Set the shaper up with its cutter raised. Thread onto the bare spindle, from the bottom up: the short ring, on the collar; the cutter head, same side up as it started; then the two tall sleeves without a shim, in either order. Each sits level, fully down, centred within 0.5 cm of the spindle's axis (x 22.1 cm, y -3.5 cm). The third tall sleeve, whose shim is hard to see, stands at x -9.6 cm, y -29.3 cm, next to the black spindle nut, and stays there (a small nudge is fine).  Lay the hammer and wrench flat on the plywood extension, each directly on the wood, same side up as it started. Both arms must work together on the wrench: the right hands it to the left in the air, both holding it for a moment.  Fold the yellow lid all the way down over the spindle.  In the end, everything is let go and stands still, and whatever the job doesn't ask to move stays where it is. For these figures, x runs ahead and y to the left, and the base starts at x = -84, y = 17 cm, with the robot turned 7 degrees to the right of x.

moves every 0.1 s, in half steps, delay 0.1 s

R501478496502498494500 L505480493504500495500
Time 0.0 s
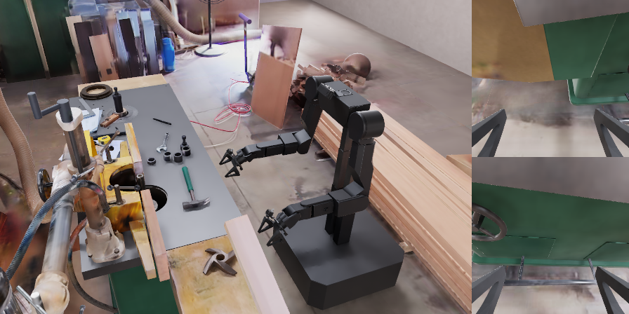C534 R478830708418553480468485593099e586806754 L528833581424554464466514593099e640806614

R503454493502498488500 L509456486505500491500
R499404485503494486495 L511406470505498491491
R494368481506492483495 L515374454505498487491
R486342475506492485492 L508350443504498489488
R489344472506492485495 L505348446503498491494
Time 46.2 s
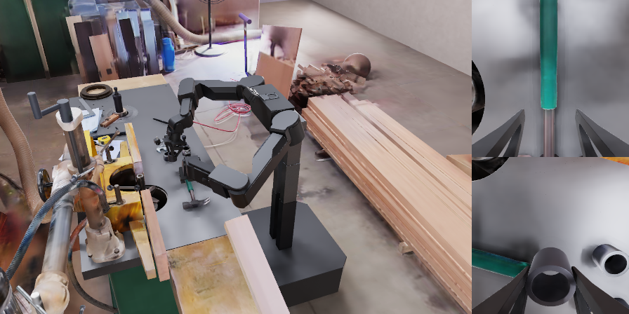C534 R417787676483598489447500585044e433723752 L445792631488591541597501526057e502735556

R470442430493496508490
R479448441493496508490
R480454450494498506490
R477452447495498507490
R472442430492496510490
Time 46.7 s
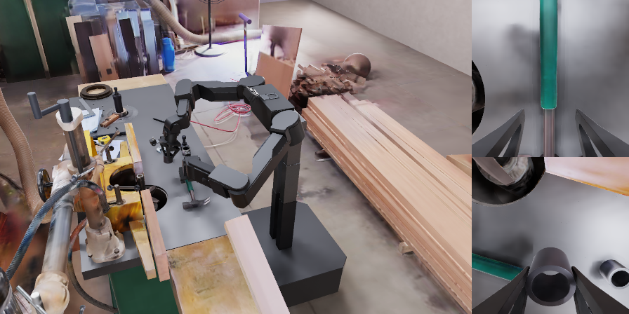C534 R413782665480597487445500583044e430721743 L445792631488591541597501526057e502735556

R480446444493496508490
R479452452494498506490
R474450448494498506490
R472440430493498508490
R482444445493496508490
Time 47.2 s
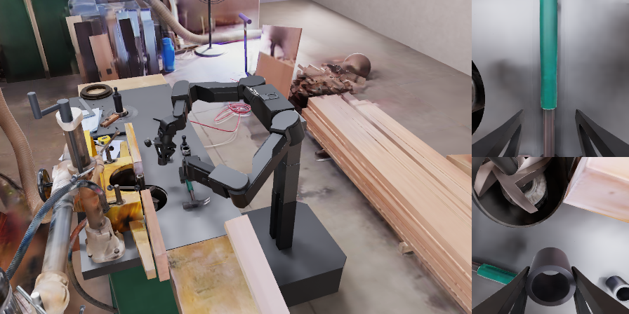C534 R409775652477596483441500581044e429718733 L445792631488591541597501526057e501735556

R482448449493496508490
R476448449494498506490
R471440434493498508490
R481444446493498508490
R475450451494500506490 L499518502
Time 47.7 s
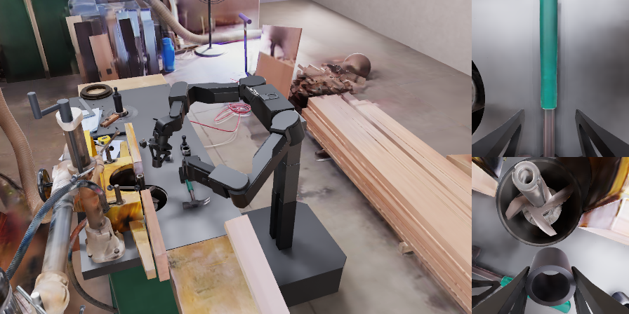C534 R406768637475595480438500578044e428714721 L445792631488591541597501526057e502735556

R466454447494498506490e507468458 L499536504
R460450441494500506490e508464450 L501544504
R472452454495500507490 L501534504
R470474472 L497524501
R468490482 L497524501
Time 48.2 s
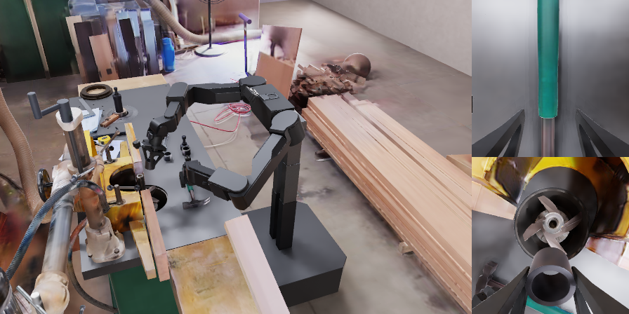C534 R401762625472593476436501576044e429710710 L444799631488590541596501527057e501739557

R467494484 L501524503
R478496484 L501522503
R486496486 L500516500
R486496491 L498514499
R486498493 L500514500
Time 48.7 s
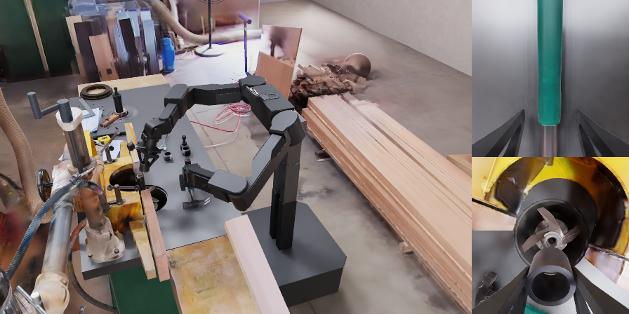C534 R395763621471593475436501577044e430710706 L444803631488590541596501527057e501741558

R486496491 L500514500
R486496491 L501512503
R490494492 L501510503
R494494498 L499506502
R498492499
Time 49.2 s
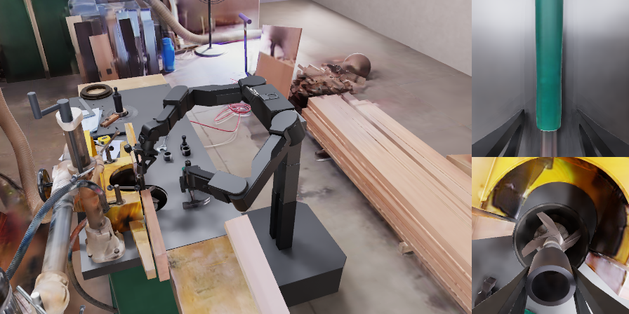C534 R393764619471593476437501577044e431711703 L444805632488590541596500527057e501742558

R498490499
R498490499
R500490500
R500494500
R500494500
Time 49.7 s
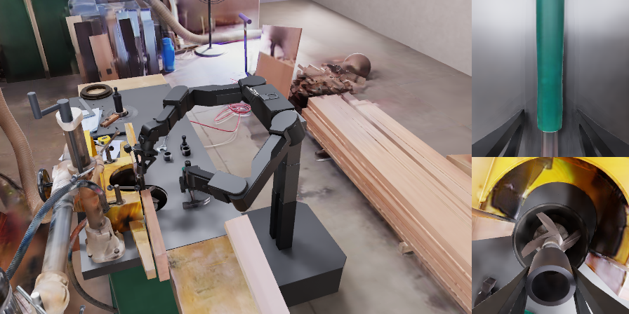C534 R393764619471593476437501577044e431711703 L444805632488591541596501527057e501742558

R500494500
R500494500
R500494500
R500494500
R497494501
R497496501
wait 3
R502508501
R503516503
R506524502503500499490
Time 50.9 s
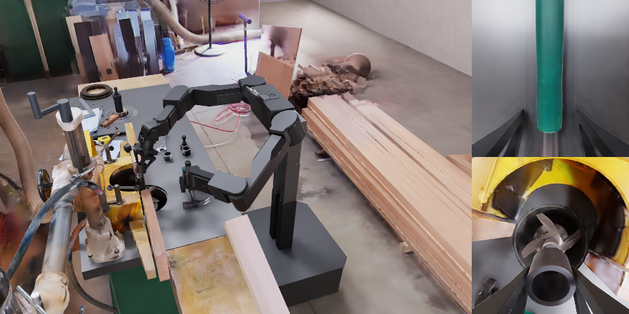C534 R392763619471592475437501577044e431711703 L444806632488591541596501526057e501742559

R507532505
R506534502
R506530502
R504530499
R503530499
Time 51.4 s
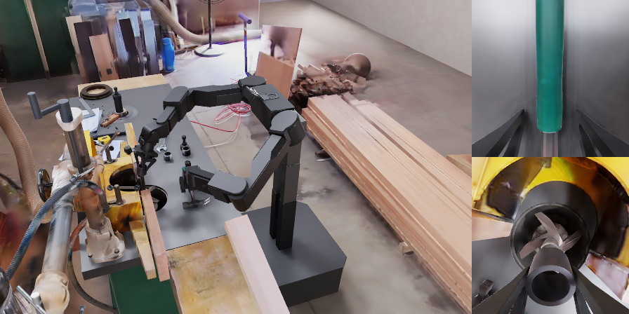C534 R392767620471593476437500578044e431712703 L444806632488591541596501526057e501742559

R500530500
R499532497
R497528497504500495509
R497524497506500494500
R497528497511502487500
